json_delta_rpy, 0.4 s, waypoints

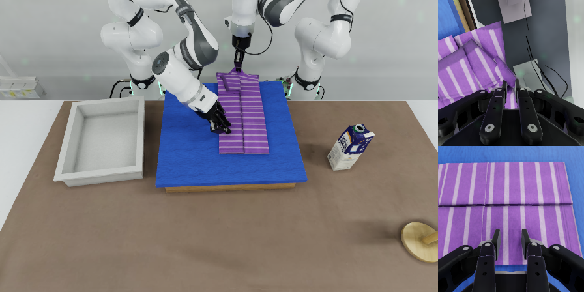R 430 -6 130, 0 58 -81, 100 -1 -1, 32. L 97 51 135, 0 -1 -100, -97 24 0, 15. Camera 1051 -45 882, -58 1 -81, 0 100 1

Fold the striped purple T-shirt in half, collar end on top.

{"right": {"position": {"x": -5.1, "y": 13.3, "z": -14.9}, "rotation": {"roll": -0.9, "pitch": -0.2, "yaw": 0.6}, "grip": 0.37}, "left": {"position": {"x": 4.3, "y": 1.3, "z": 31.5}, "rotation": {"roll": 0.3, "pitch": 1.3, "yaw": 0.3}, "grip": 0.00}}
